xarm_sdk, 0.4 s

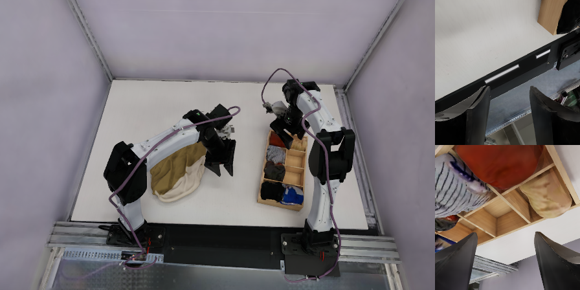R 365 -258 111, -4 -1 -100, 68 -73 -2, 62. L 213 -2 145, -8 -43 -90, -13 -89 44, 40. Camera -168 7 973, 50 3 -87, 5 -100 0
right.set_servo_cartesian([364.7, -258.2, 110.9, -178.8, 1.9, 43.1])
right.set_gripper_position(605)
left.set_servo_cartesian([212.7, -1.6, 144.5, 153.8, 0.9, -9.0])
left.set_gripper_position(394)

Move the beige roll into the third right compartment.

right.set_servo_cartesian([384.6, -286.0, 110.5, -179.2, 0.8, 67.2])
left.set_servo_cartesian([212.9, -1.7, 144.8, 153.7, 0.8, -9.0])
left.set_gripper_position(393)
